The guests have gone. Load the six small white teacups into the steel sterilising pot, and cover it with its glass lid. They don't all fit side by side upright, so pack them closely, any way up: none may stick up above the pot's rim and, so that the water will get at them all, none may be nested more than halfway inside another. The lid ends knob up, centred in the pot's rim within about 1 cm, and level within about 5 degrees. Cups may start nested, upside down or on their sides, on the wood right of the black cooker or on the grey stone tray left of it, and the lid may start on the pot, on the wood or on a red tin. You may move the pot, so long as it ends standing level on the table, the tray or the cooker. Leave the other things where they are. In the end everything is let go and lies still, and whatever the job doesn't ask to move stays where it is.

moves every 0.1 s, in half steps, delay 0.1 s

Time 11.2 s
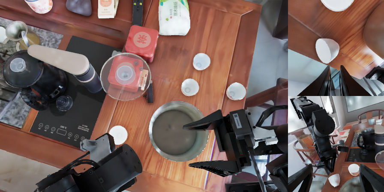C575 R522599251400501493493523597073 L493636232531595500583473548016

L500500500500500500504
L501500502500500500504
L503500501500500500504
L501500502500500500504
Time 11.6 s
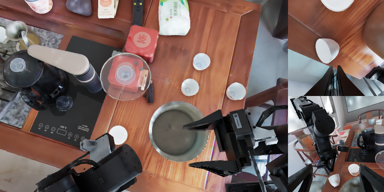C575 R522599251400501493493523597073 L493636232531595500583473549007

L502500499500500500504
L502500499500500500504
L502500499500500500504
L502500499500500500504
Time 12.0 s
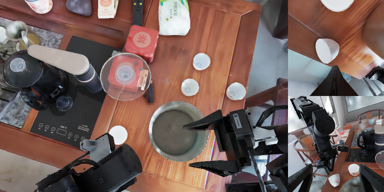C575 R522599251400501493493523597073 L493636232531595500583473549000

hold
R500500500494500499500 L500500500503506498540
R500500500487500499500 L499500498506514498540
R500498500474500498500 L496502498512526496540
R500496500462500497500 L493502497518536495533
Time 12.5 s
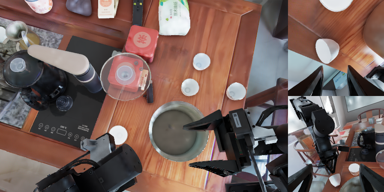C575 R522599251400502493493526596073 L493636232531595500584472546043

R498496501453500496500 L491504494522544492525
R498494501449500496500 L492502496524548493509
R498492501447500498500 L493502497527550493500
R498488501448500499500 L494504499527552493500
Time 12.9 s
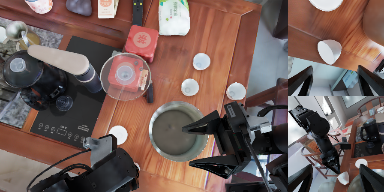C575 R522600251400502492494547588073 L491637230533594502591468526071

R498486501456500499500 L494504499530552494500
R498486501463500499500 L494504499530554494500
R498486501477500502500 L494504499532552493500
R498486501487500502500 L496504501532552493500
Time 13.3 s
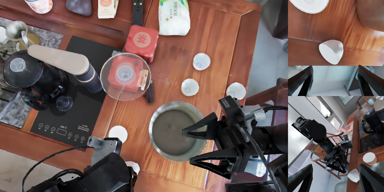C575 R522600251400502492496566575073 L488638229536593504593464500071

R498484501 L496504501533552494500
R498484501 L498502501533552494500
R498484501 L499502503534552493500
R498486501505500504500 L498502504534552493500
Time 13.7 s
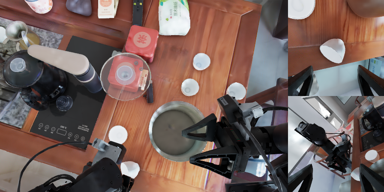C575 R522600251400502492496571571073 L486640228539592506589464473071

R498486501507500503500 L498504504535552495500
R500486500507500503500 L499502503535550495500
R500490500 L501504502535550495500
R499494498 L501502502537550494500
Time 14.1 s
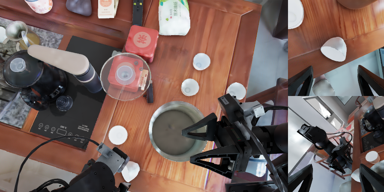C575 R522599252400502492495570571073 L484641228542590509579469448071

L502504503538550495500
L502504503538550495500
L503504505539550497500
L506504505539550497500
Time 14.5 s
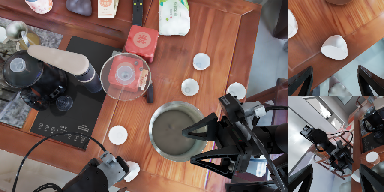C575 R522598252400501492495569572073 L483643228544589512565478427071

L509504506538548495500
L510504508538548495500
L513502508534540496500
L515498507530534494500
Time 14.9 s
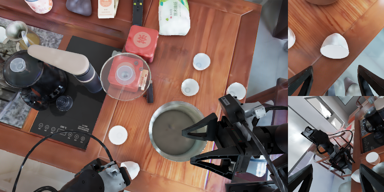C575 R522598251400501492495569572073 L482645229547587515547490412071

L515496507523524494500
L512494506515516494500
L512494506510510493500
L511494505507506493500
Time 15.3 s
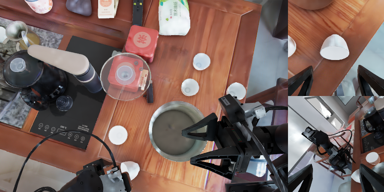C575 R522598251400501492495569573073 L482645229548586517537498407071

L511494505507504493500
L511496502505504494500
L509496503505502494500
L507496503
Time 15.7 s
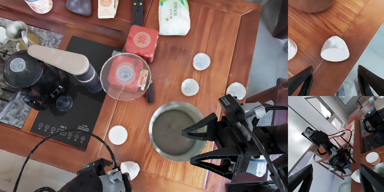C575 R522598251400501492495569573073 L483645230549585518536499407071

L506498501
hold
hold
hold
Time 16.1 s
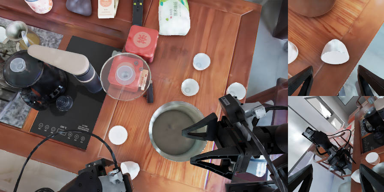C575 R522598251400501492495569573073 L484644230552584519535500406071

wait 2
L504514502
L512524504498502501500
L519530506
L522528507
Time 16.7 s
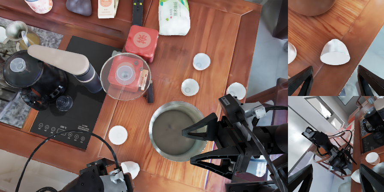C575 R522598251400501492495569573073 L484647230551584519535500406071

L523518508
L521508510503502493500
L520504511503502493500
L518506509
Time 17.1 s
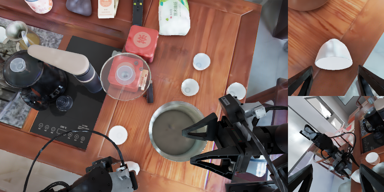C575 R522598251400501492495569573073 L486651231550585517534500406071

L516510506
L515512504
L514508503
L511502502
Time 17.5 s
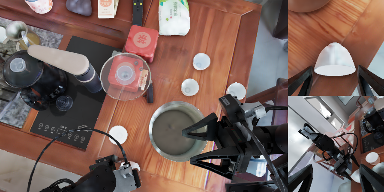C575 R522598251400501492495569573073 L488654232550585517533500406071

L508498502
L504498502
hold
hold
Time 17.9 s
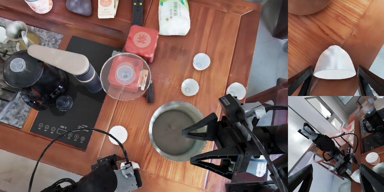C575 R522598251400501492495569573073 L489654232551584518533500406071

hold
L502500499498500501494
L500500500498500501494
L502498499498500501487
L502496499499500498487
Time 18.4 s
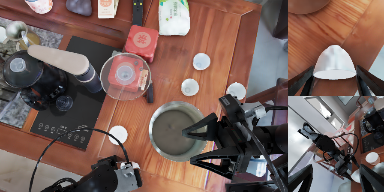C575 R522598251400501492495569573073 L489654232551584518533500406064

L502496499499500498487
L502496499499500498487
L502496499499500498487
L502496499500502500494
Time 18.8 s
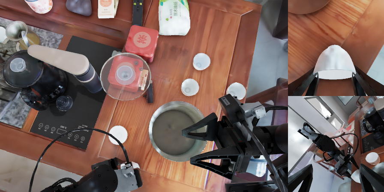C575 R522598251400501492495569573073 L489654232551584517533500406053

L502486499500500500494
L501476502500500500494
L502460503504504495504
L507448507509506492500
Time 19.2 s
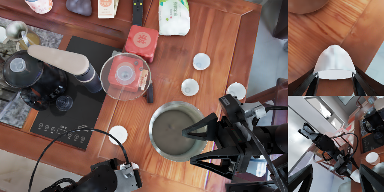C575 R522598251400501492495569573073 L488653232551585517533499405053

L512434511517514486500
L515426519525520483500
L521418527532524480500
L525414529537526479500
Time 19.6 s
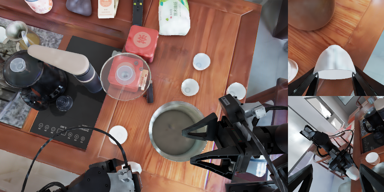C575 R522598251400501492495569573073 L491643234558579520528504404053

L530412530542526480500
L533412533544526479500
L536408538547526480500
L540404543550524478500
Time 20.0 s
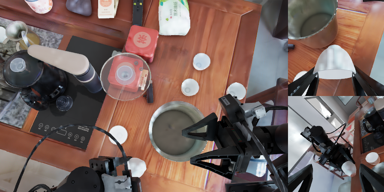C575 R522598251400501492495569573073 L494633238567570525517519403053

L544398543553526475500
L544398543553524475500
L544400543555524477500
L544398543557522477500
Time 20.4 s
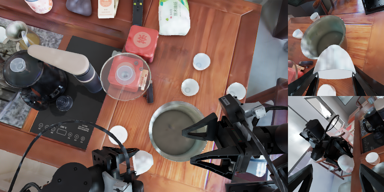C575 R522598251400501492495569573073 L499622244576558531509537408053

L544398543557520477500
L541396542557520477500
L536406538551516479500
L530414533546514483500
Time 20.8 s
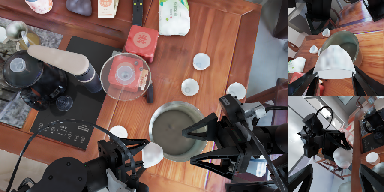C575 R522598251400501492495569573073 L504612250582545534504556417053

L522434521534510486500
L516450516524506489500
L511460512518502490500
L508466512513500491500
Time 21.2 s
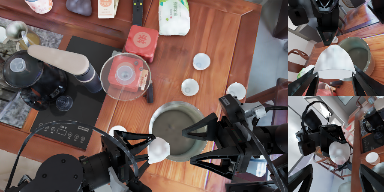C575 R522598251400501492495569573073 L507607252586538535502565424053

L507468510512500492500
L507470510510500493500
L506474508507500493500
L503482508505500494500
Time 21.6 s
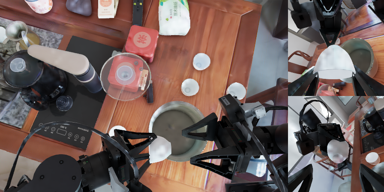C575 R522598251400501492495569573073 L507604253586535536503568426053

L501492504
hold
hold
L499504498
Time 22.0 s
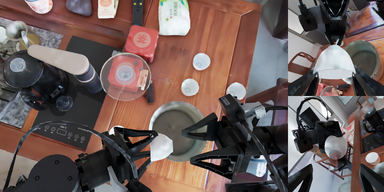C575 R522598251400501492495569573073 L508602254587532537505569428053

L499504498
L499504498
L499504498
L499504498
L499504498
L499504498
L499504498
L499504498
L499504498
hold
L499504498
L499504498
L499504498
R487500499 L499504498
R474500498
R461500500
R457502505
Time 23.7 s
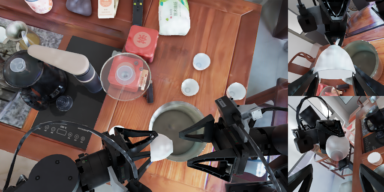C575 R519598250401502490494569572073 L508602254587532537504569428053

R470500509
R474496511503506501500
R476494511504506502500
R472494509
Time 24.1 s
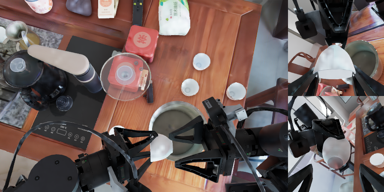C575 R514599250401502490495570572073 L508602254587532537504569428053

R478500508
R481500508
R481496508
R480494506
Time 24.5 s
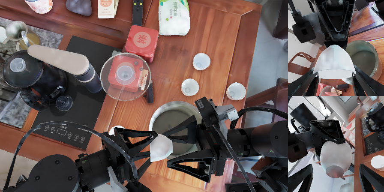C575 R511599250400503491495570572073 L508602254587533536504569428053

R479494505
R486496505
R493498507
R496498508
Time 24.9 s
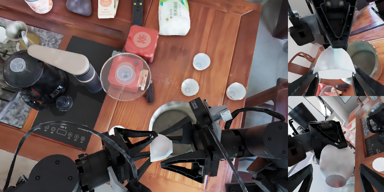C575 R508599250400503491495569572073 L508603254587533536504569428053

R497498507
R497498507
R498498504
R498498504
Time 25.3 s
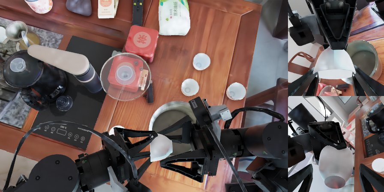C575 R508599250400503491496569572073 L507603254587533537505569428053

hold
hold
R500498500500502500494
R500500500500502500494
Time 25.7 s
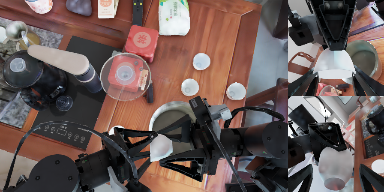C575 R508598251400502492495569573072 L507603254587533537505569428053

R500500500499500498487
R502500499499500498487
R501500497500500500487
R501502497499500498487
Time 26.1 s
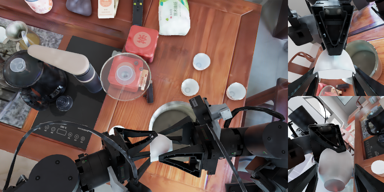C575 R507598251400502493496568573055 L507603254587533537505569428053

R501502497499500498487
R502502496500500500487
R502502496500498500487
R502502499500498500494
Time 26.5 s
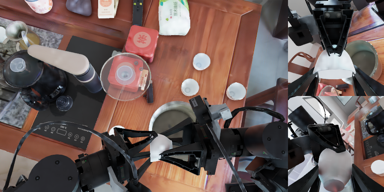C575 R507598251400502493496569573047 L507603254587533537505569428053

R501502497500498500494
R514500500500500500494 L491496497501500502519
R524502500500500500504 L481494494501500502519
R530504501497506492500 L462488487498498501513
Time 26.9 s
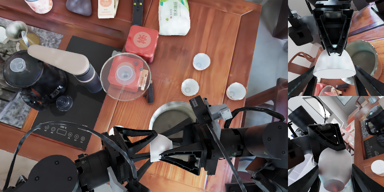C575 R508598251400502493496568573047 L507602253587532537505569428065

R529514504491512484500 L449488482497496502500
R525526507487518475500 L432492489492488506500
R521536520484524467500 L421500499486480507500
R515536526486524469500 L435508504482482510500
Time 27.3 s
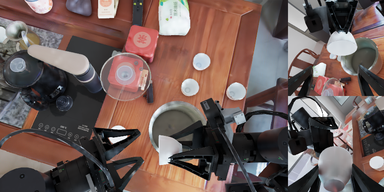C575 R512597250400507497503570572047 L498598253585530543511570429071

R512538531485524464500 L437506514480478509500
R513540533486524459500 L437498522480474506500
R512534528489520464500 L446498520483476504500
R513534525491518462500 L444496524484474501500
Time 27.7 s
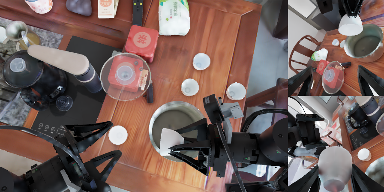C575 R514601254403523508522572566047 L486598257576536554521566428071

R512540521492516457500 L440494529483470500500
R510534518494514463500 L447492529487474499500
R511536519494512460500 L448492531486474497500
R512542521494512456500 L445496536484472499500
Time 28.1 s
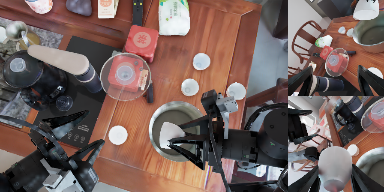C575 R515604257409539514539569561047 L476598262565540564533561428071

R511536519495508462500 L452494533486476497500
R510534518497506461500 L452494536486476497500
R513536515498504458500 L450496540485474496500
R510530515497504461500 L451494539488474496500
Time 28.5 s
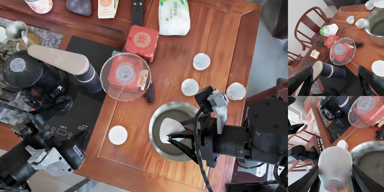C575 R516608260418556516553562558047 L466599268554545572545557431071

R510530515499502460500 L449496542488474494500
R513532515498500458500 L444496546488474494500
R512532514499498460500 L441494548489472495500
R514532513499498460500 L442494550488474494500
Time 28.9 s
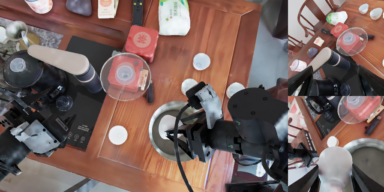C575 R516612262430570516564551557047 L456601275541549576557551436071

R514532510499496460500 L440494551490476492500
R512530511499496460500 L432494557491472494500
R512530511499494460500 L433494558493474493500
R514530510499494460500 L437494560494476492500
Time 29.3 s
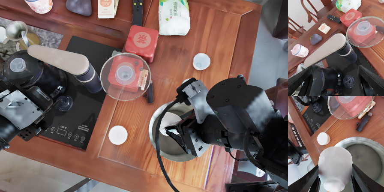C575 R517615264443581514571539558047 L445605282530556577569543441071

R515530507498492458500 L432490564497476492500
R515524504499494467500 L452484550501482494500
R515526504499492467500 L451486549501484494500
R517526503499492467500 L446490552498484494500
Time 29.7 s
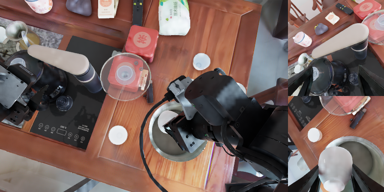C575 R517618265457589512574528561047 L436607290522560577577537448071

R512526506498490462500 L429494563495480493500
R512524504498492470500 L448494551498486494500
R515526504497492468500 L451496549498486494500
R518526502499490467500 L446496549498486494500
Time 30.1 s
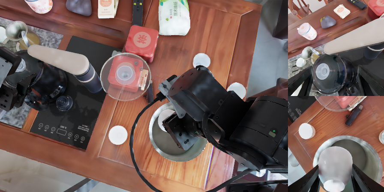C575 R518620266468594511574517564047 L427609296516563576583533455071

R513526505499488464500 L431500562497482492500
R513524501498490470500 L445500550498486494500
R516522499496492473500 L447504546498488494500
R518518497497494475500 L444504549498488494500
